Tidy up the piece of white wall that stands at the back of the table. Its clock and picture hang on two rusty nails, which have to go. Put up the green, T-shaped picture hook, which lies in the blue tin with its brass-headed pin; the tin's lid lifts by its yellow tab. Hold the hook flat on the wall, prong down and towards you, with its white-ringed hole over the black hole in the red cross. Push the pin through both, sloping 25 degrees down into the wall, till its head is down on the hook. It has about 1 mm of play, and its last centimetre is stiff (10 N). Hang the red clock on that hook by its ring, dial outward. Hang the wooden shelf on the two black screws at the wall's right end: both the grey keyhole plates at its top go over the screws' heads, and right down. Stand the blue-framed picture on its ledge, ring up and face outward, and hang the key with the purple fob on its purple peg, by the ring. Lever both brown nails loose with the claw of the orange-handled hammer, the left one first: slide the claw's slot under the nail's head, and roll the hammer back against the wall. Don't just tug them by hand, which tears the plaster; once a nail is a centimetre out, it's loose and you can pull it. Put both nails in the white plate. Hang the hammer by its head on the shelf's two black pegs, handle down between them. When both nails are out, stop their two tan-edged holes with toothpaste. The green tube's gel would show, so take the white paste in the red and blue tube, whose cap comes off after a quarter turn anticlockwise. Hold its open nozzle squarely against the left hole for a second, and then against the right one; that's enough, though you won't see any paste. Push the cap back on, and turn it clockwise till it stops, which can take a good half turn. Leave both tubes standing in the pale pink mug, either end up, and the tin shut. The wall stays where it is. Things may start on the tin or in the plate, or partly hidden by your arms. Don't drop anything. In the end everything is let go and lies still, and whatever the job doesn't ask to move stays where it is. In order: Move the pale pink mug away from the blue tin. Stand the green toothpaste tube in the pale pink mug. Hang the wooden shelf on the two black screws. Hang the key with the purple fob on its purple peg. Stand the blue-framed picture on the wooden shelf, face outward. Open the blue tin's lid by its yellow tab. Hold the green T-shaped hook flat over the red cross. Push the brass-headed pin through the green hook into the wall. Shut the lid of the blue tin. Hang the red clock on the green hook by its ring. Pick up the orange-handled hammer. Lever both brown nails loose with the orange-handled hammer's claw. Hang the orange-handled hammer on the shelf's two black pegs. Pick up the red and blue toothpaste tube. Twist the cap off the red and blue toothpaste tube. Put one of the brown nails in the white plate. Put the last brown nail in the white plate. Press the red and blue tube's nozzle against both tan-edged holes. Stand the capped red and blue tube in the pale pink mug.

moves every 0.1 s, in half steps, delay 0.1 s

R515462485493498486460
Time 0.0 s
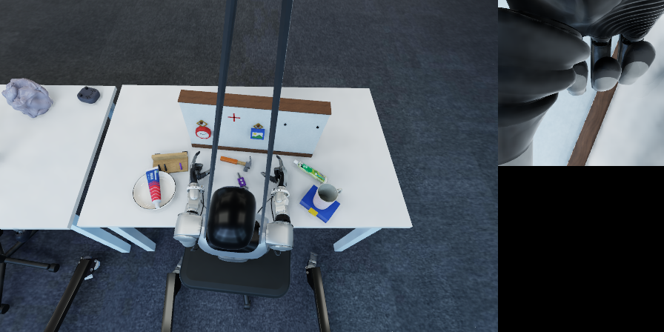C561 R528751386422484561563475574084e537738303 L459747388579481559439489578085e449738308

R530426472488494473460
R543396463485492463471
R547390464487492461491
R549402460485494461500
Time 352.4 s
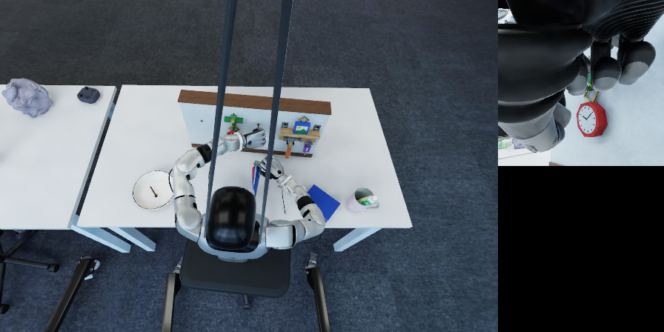C561 R513735378414549513462421547016e561719314 L511716403504571570600501493037e452688351

L511470517
L512468523
L508472523
L508478519
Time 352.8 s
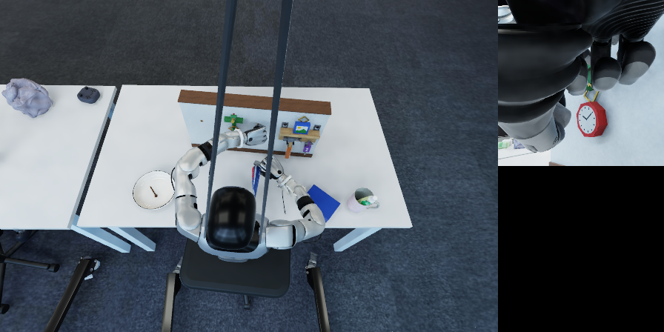C561 R513735378414549513462421547016e561719314 L513713406505571570600500493037e455687351

L505480518
L505484512
L506486506
L506488500
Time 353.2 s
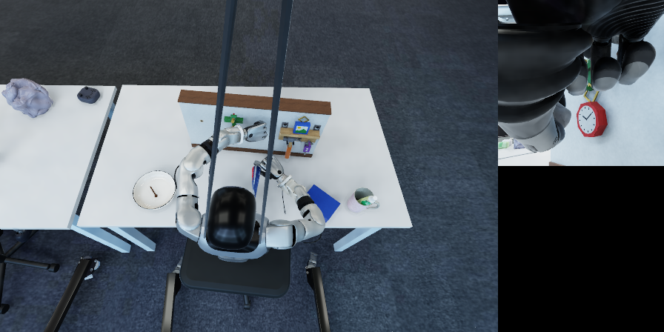C561 R513735378414549513462421547016e561719314 L512712409505571570600500493037e458686351

L510488497
L508486497
L508486497
L510486497
L508486497
L508488497
L508488497
L508488499
L508488499
L510488497
L508488497
L510488497
L510488497
L508488497
L508488497
L508488497
L508488497
L508488497
L508488499
L508486499
L508488497
L508488497
L508488497
L508488499
L508488497
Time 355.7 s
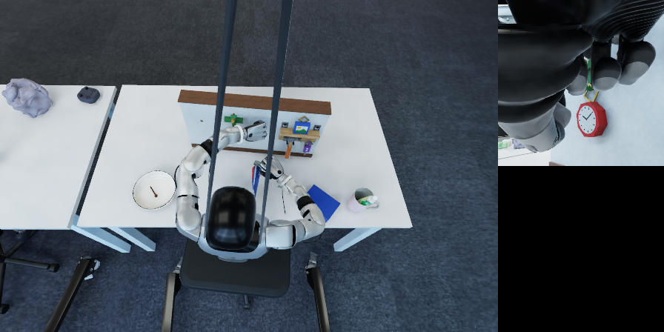C561 R513735378414549513462421547016e561719314 L512712409505571570600500493037e458686351

L510488497
L508488497
L508488497
L508488497
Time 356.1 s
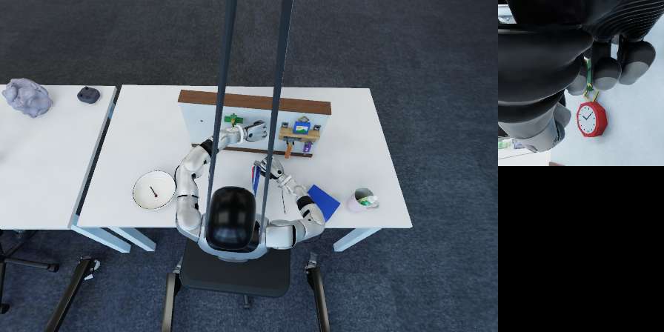C561 R513735378414549513462421547016e561719314 L512712409505571570600500493037e458686351

L508488497
L508488499
L508488499
L508488499
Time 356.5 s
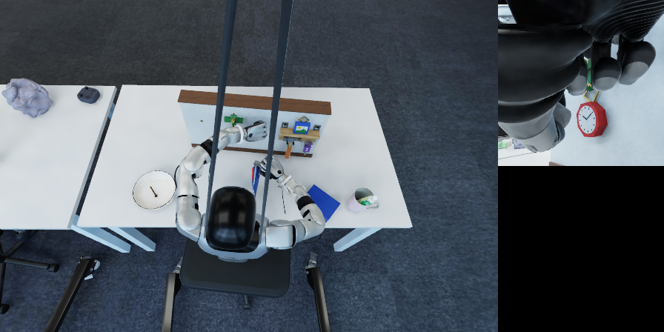C561 R513735378414549513462421547016e561719314 L512712409505571570600500493037e458686351

L512484497
L516482497
L514482497
L512484497
L508486497
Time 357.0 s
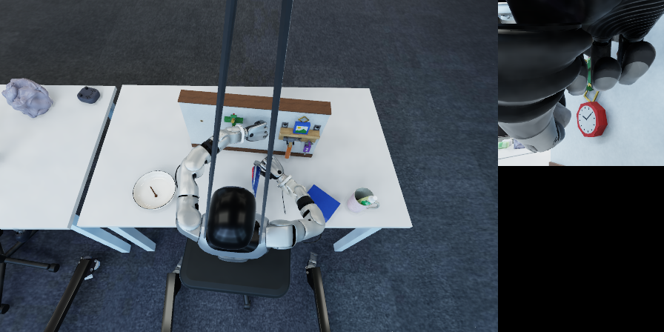C561 R513735378414549513462421547016e561719314 L513712409505571570600501493037e459686351

L508486497
L510486497
L508486499
L508486497
L510486497
L510486497
L510486497
L510486497
L510486497
L510486497
L510486497
L510486497
L508490497
L506494498
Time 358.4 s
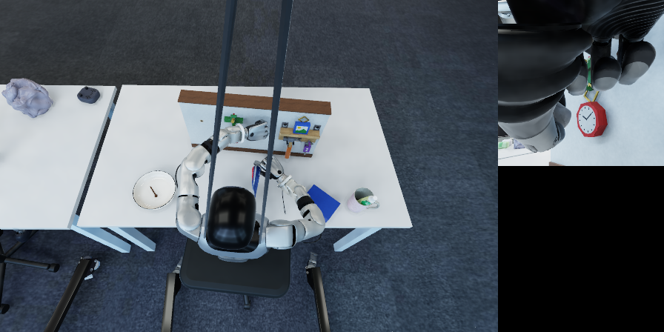C561 R513735378414549513462421547016e561719314 L514710409505570571600500492037e459685351

L504496498
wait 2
L498502500
L496508500
L496506500
L496506502
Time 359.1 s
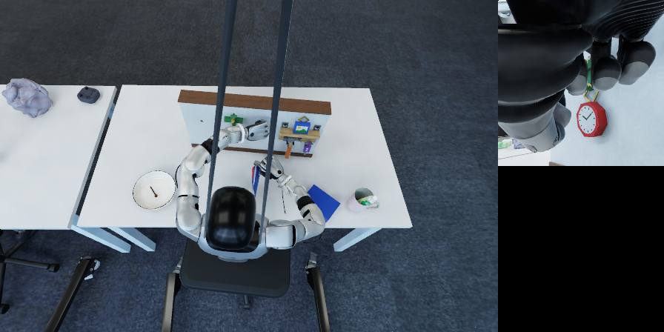C561 R513735378414549513462421547016e561719314 L514710408506570571600500492037e459685351

L496504502
L496504502
L498504500
L498504500
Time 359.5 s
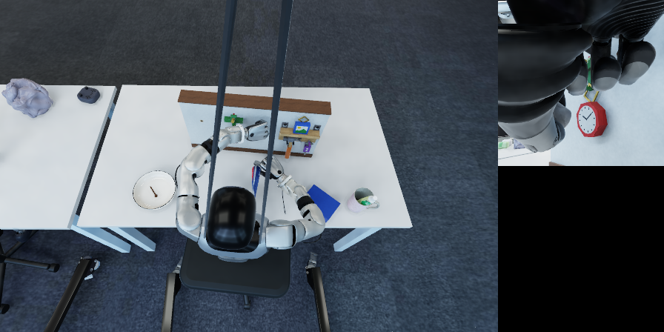C561 R513735378414549513462421547016e561719314 L513711408506570571600500492037e458685351

L496504502
L496504502
L496504502
L496506502
L496504502
L496504502
L496504502
L496504502
L496504502
L498504502
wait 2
L500502500500500500461
L500502500500500500461
L500502500500500500487
L500500500500500500490
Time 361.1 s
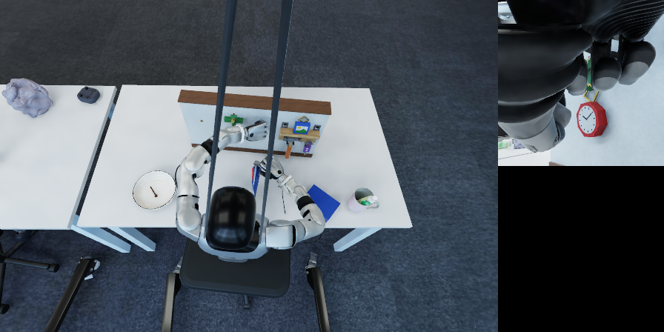C561 R513735378414549513462421547016e561719314 L513711409505570571600500492012e458686351

L500500498500500500490
L500502498500500500490
L500500500
hold
hold
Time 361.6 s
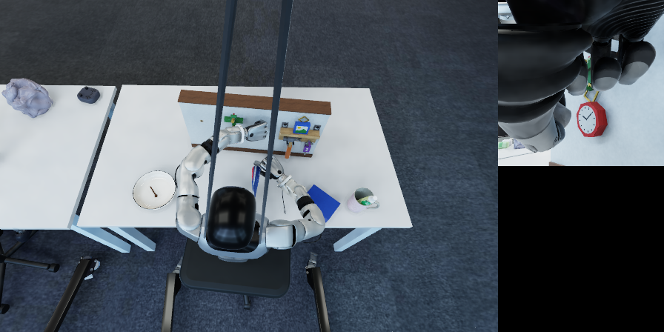C561 R513735378414549513462421547016e561719314 L513711409506570571600500492012e458686351

hold
L499500486
L498500474
L497500464
L499500462
L497500458
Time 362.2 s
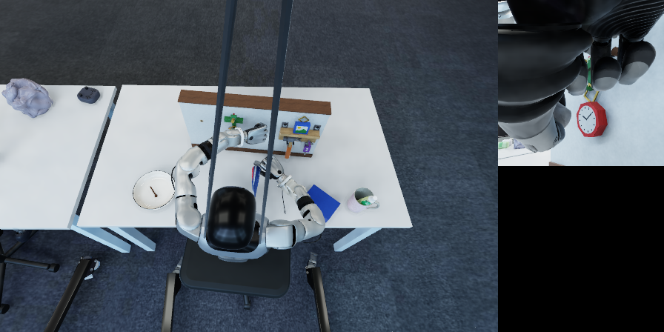C561 R513735378414549513462421547016e561719314 L513711404505569572600501491012e453686351

L493502456496500496490
L474508454489498489490
L460510455485498481490
L450512456482496475490
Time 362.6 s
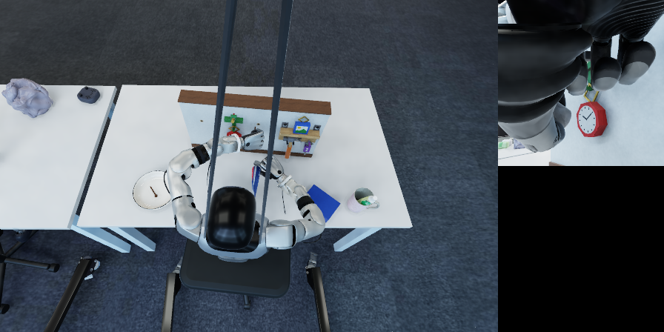C561 R513735378414549513462421547016e561719314 L506714398505573568600498495012e444688348

L445514460480494471490
L451510468482496473490
L451508468484494473490
L447510468484492475490
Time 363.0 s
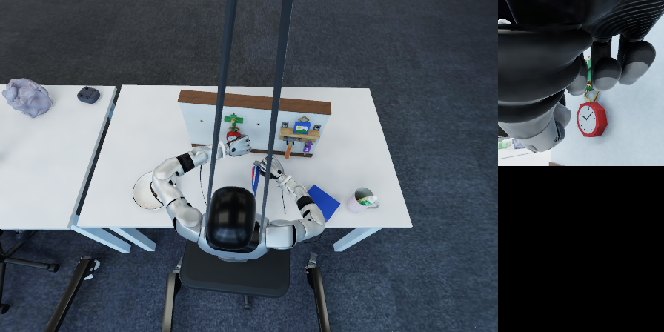C561 R513735378414549513462421547016e561719314 L497718393510578561599487500012e433691343

L442514470484490475490
L444512470486488475490
L442512470486486477490
L438514471486484477490
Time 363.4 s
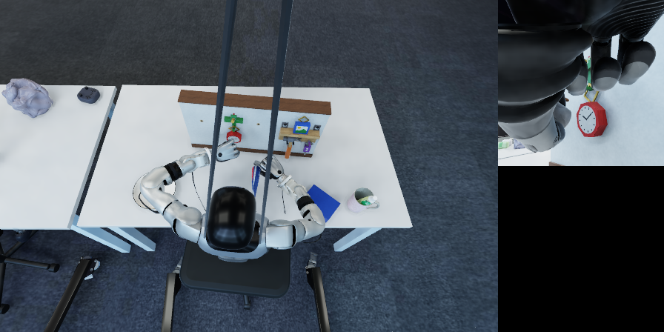C561 R513735378414549513462421547016e561719314 L483723388515583554596475512012e423693334

L438514471488482479490
L436516471489480481490
L436514471491478483490
L460506481493486486490
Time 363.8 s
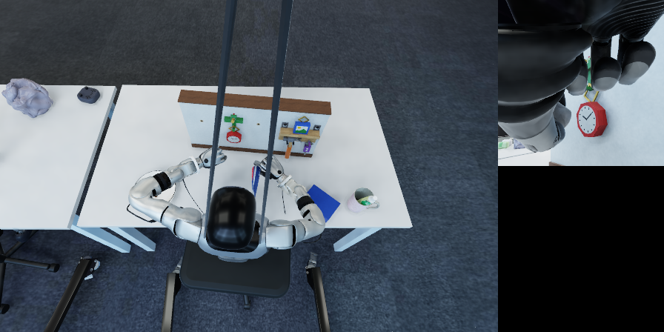C561 R513735378414549513462421547016e561719314 L470727383516586549591468527012e417692325

L460508481495484490490
L450514478493482490490
L430524471489476493490
L456516479491484493490
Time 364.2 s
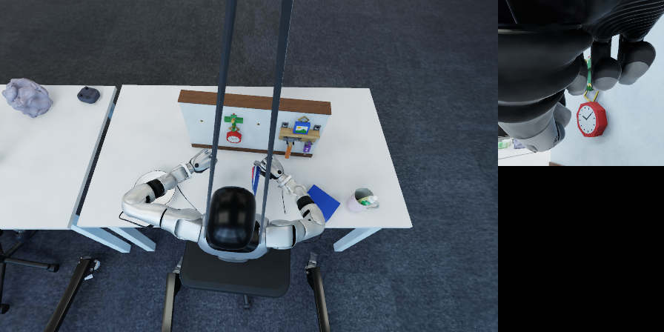C561 R513735378414549513462421547016e561719314 L460729379514587548586465538012e415689319

L454516479494482496490
L446520476492480499490
L425528470490472501490
L454520479492482499490
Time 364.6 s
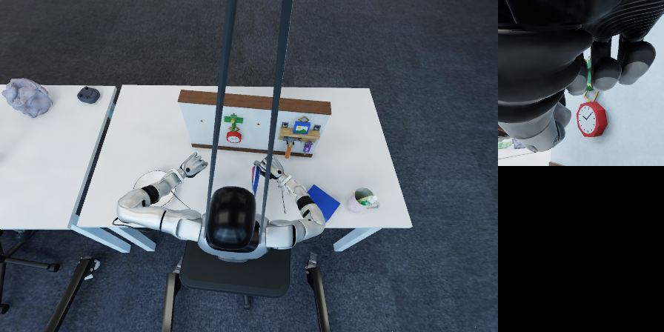C561 R513735378414549513462421547016e561719314 L451732376508588546581467549012e413686314

L452520480492482501490
L444522476492480503490
L423530470490472507490
L448522478492480505490
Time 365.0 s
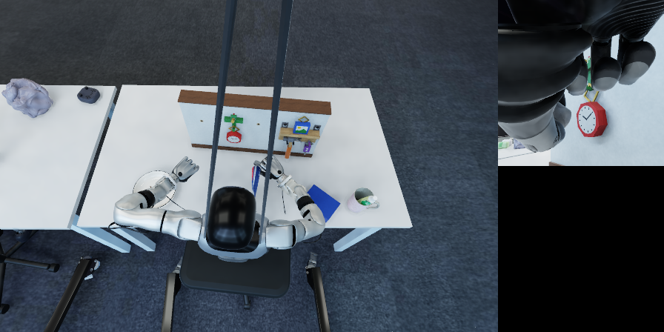C561 R513735378414549513462421547016e561719314 L441736372501590544575471559012e413684311

L448522478492480507490
L438526475491480511490
L423530468487474515490
L419532468487474519490
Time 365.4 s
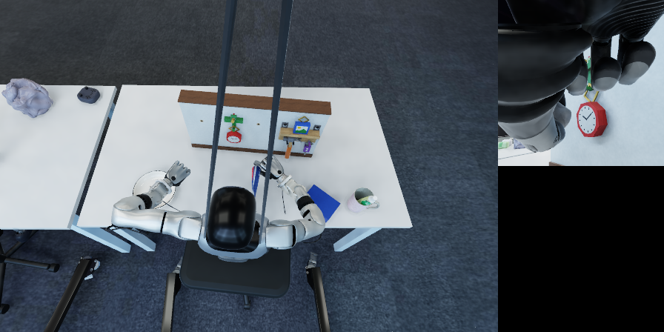C561 R513735378414549513462421547016e561719314 L432739369491591540570477568012e413682309

L421530468487476519490
L425530470487478519490
L446522476491484515490
L454520477491486513490
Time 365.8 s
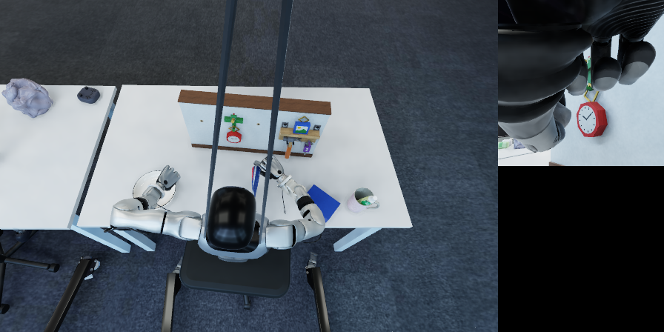C561 R513735378414549513462421547016e561719314 L421743366478592534564487576012e413681308

L458518479491488513490
L458518477491488513490
L462516479493490511490
L468514480493492509490
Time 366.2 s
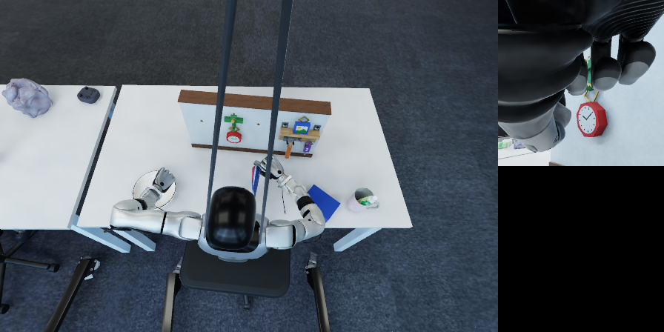C561 R513735378414549513462421547016e561719314 L416745364471591530560493580012e413681308

L473512484493494509490
L477512484493494509490
L477514482493494509490
L479514482492494507490
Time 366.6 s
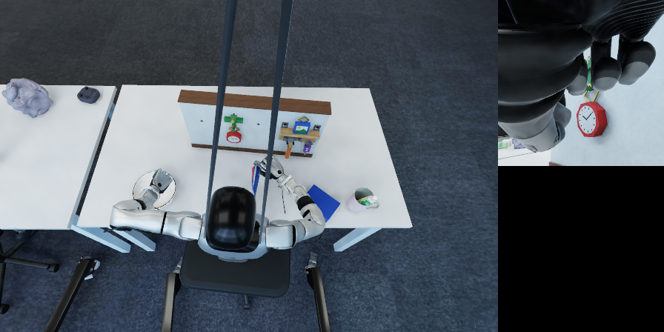C561 R513735378414549513462421547016e561719314 L412746363467590528558496582012e413681308

L481512483494496506490
L485510485494498504490
L489508487494498502490
L493508486
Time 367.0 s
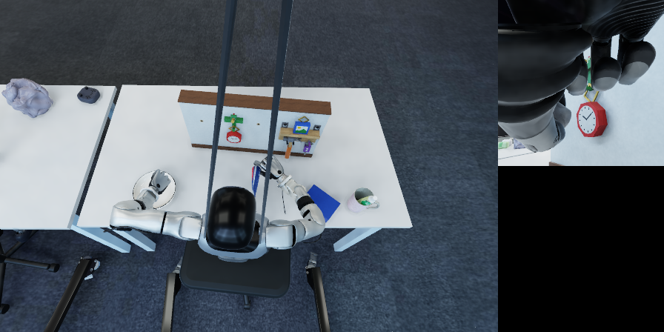C561 R513735378414549513462421547016e561719314 L410746362465590527557498582012e413681308

L495508488
L495506488
L495506488
L495506488
L493506488
L495506488
L495506490
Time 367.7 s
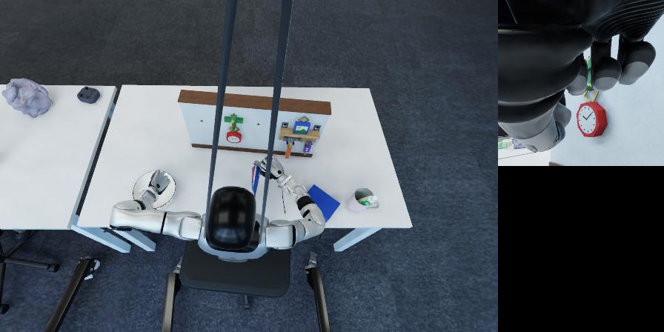C561 R513735378414549513462421547016e561719314 L410746362465590526556498582012e413681308

L495506490
L495506490
L495506490
L495504490
L498502494
L498502494
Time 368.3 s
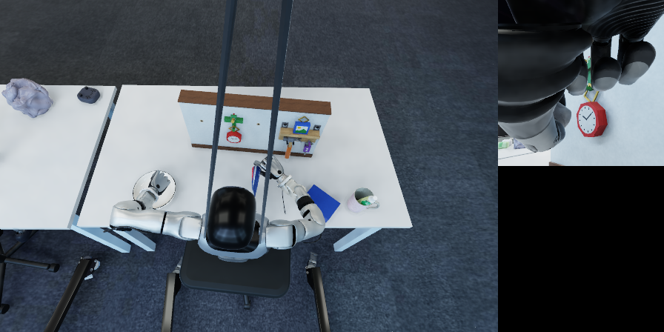C561 R513735378414549513462421547016e561719314 L410747361465590525556499583012e413681307

L498502494
L498502494
L498502494
L498502494
L498502494
L498502494
L496502494
L498502496
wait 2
L498518498
L498532498
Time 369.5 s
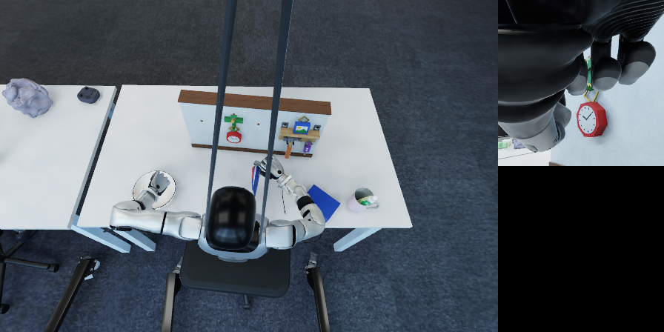C561 R513735378414549513462421547016e561719314 L410748361465591524556500583012e413682308

L496536500
L496528502
L496522502
L498520500
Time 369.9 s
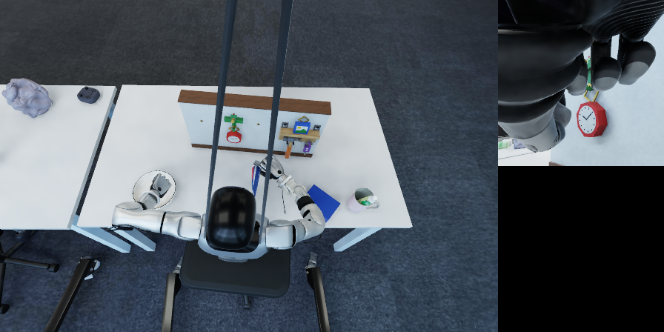C561 R513735378414549513462421547016e561719314 L410753361465591524556500583012e413686309

L498516500
L498516500
L498516500
L498518500
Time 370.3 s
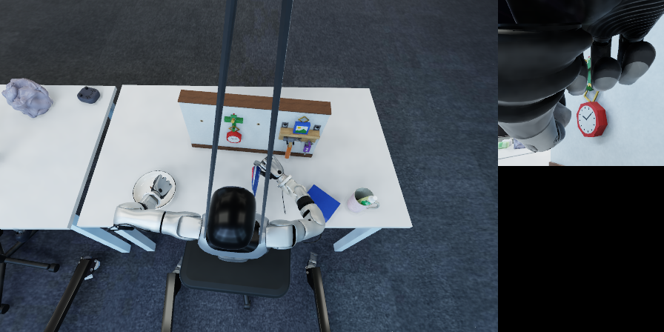C561 R513735378414549513462421547016e561719314 L410756361465591524556500583012e412689310

L498512500
L498506500
hold
hold
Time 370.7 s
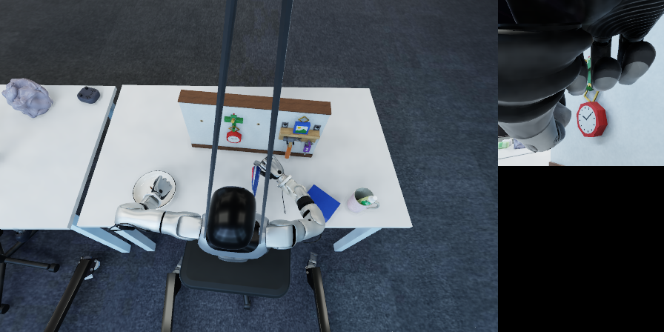C561 R513735378414549513462421547016e561719315 L410758361465590524556500583012e412690310

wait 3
R479480510 L500500500500500500530
R459460519498498500490 L500500500500500500530
R446442526 L500500500500500500522
R444438528496498504490 L500500500500500500505
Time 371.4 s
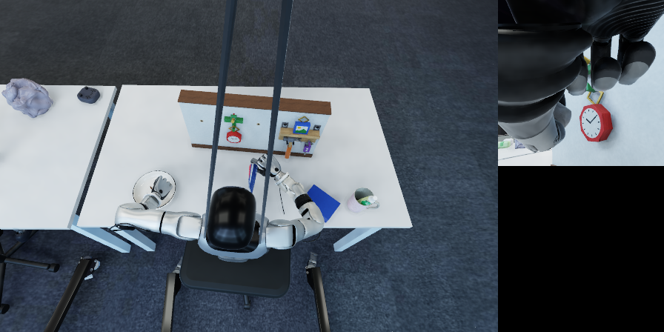C561 R507730380414550512461421547016e559719317 L410758361464590524556500583035e412690310

R444440528
R446440528496500504490
R467462519 L504472502
R487482509 L506444506500500498500
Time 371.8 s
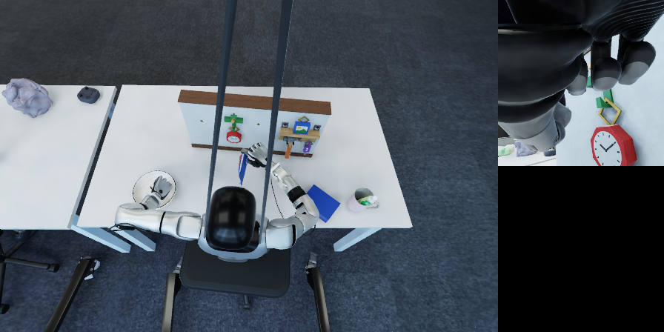C561 R499721384413549510461421548016e556719322 L410757361464590524556500583036e412689310

R498496502 L525428518497498490500
R496494502 L546434527495498482500
R496494500 L544456523495498482500
R496494500 L548462524493498483500
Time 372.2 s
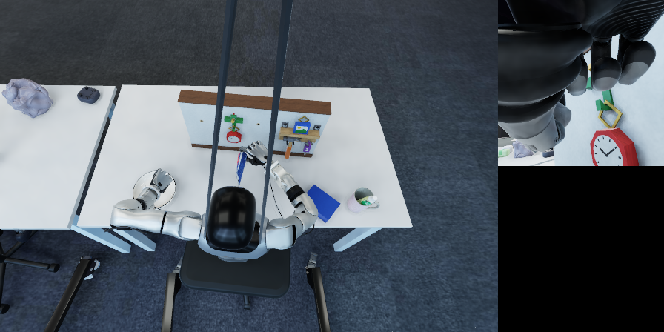C561 R498721385413549511462422549016e556718323 L414745364468592523556499583036e413681308

R498494500 L555462532492498481500
R498494500 L561454539492498479500
R498494500 L567456535490500477500
R498494500 L571456533490502477500
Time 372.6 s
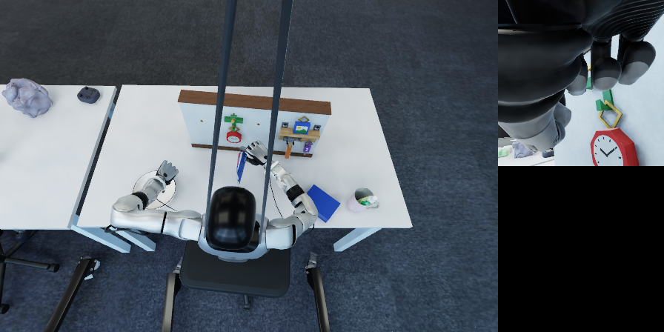C561 R498721385413549511462422549016e556718323 L422739370477596518554497584036e414680309

R498494500 L575458530490504477500
R498494500 L576456528490506477500
R498494500 L576454526490508479500
R498494500 L576452524490508479500
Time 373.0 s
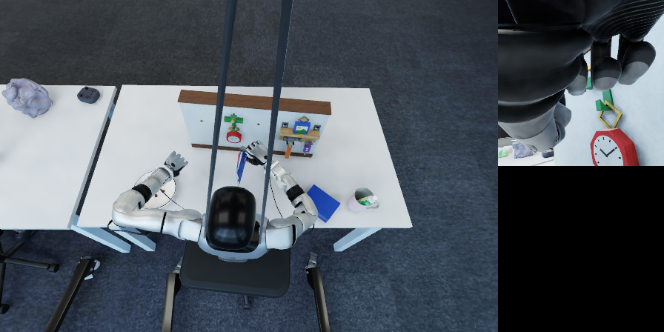C561 R498721385413549511462422549016e556718323 L435732375489599513556496582036e414681311

R498496500 L578452520491510481500
L576448518491512481500
L575448516492514481500
L575446512493516483500
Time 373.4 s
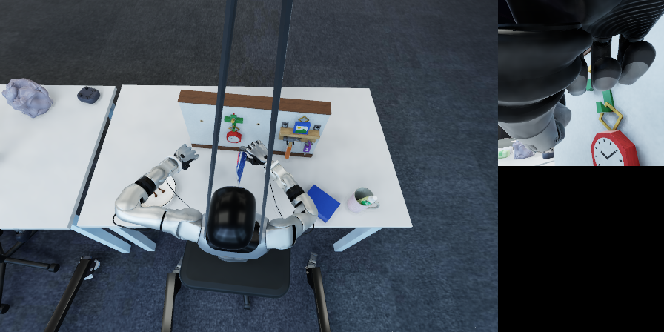C561 R498720385413549511462422549016e556718323 L447726378500600507561495579036e414683316

L575444508493516483500
L575444506493518483500
L574444502493520485500
L576442498495522484500
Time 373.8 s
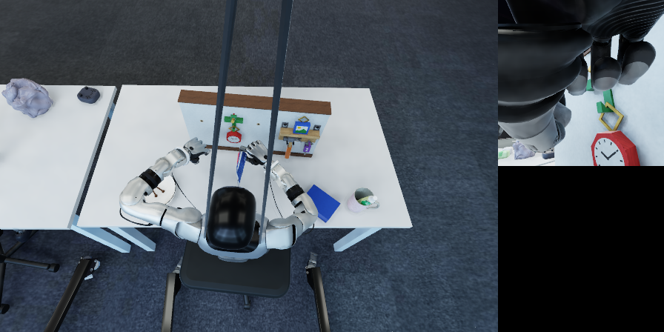C561 R498720385413549511462421549016e556718323 L459718379508600501568494573036e416684322

L574440494495524486500
L573440488495526486500e519512541
L573440486497530486500e523512540
L567440485501528486500
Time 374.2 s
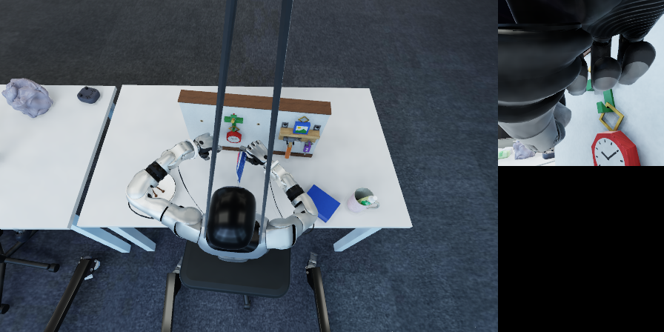C561 R498720385413548511462421549016e556718323 L472711378514599494578492562036e420686329

L563440481503532490500
L566440473503536490500
L552452476503530492500
L548456470506532494500
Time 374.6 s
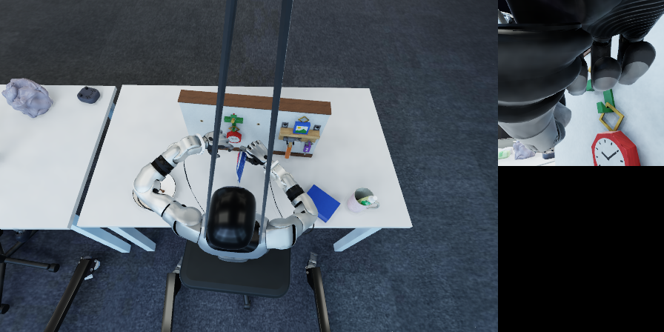C561 R498720385413548511462421549016e556718323 L481704375517598492587489548036e423686335

L550456466510536493500
L542462471510530493500
L534468469512530495500
L532470468514532495500
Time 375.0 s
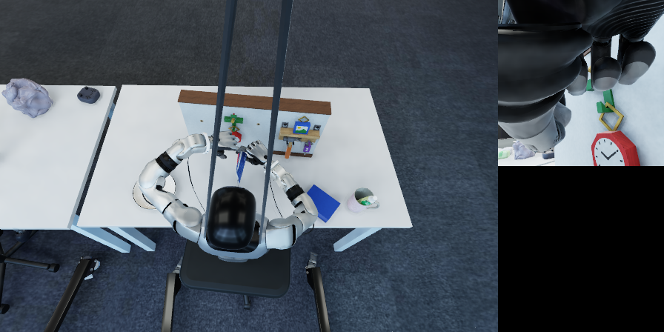C561 R498720385413548511462421549016e556718323 L487700371517598492593486534036e426685338

L530472470512530495500
L524478472516528495500
L522484472518528497500
L522486472520530496500
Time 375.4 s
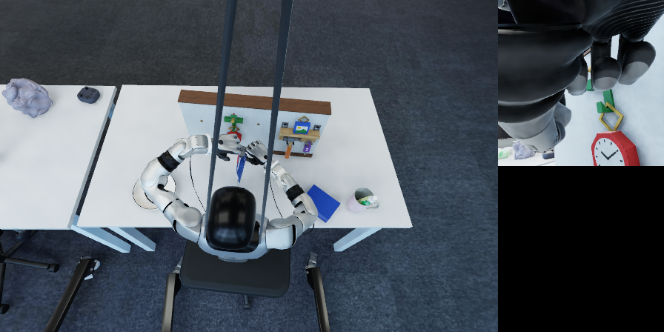C561 R498720385413548511462421549016e556718323 L491698367518598496597483518036e427686339

L518492477518526499500
L513494481516520497500
L511498483516518497500
L511500483516518497500
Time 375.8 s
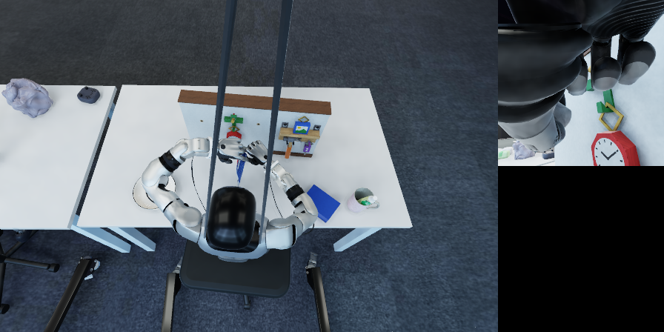C561 R498720385413548511462421549016e556718323 L493700364518598501598482505036e428686339

L511498483516518497500
L509494485512514497500
L507490489508510497500
L506488494504506498500
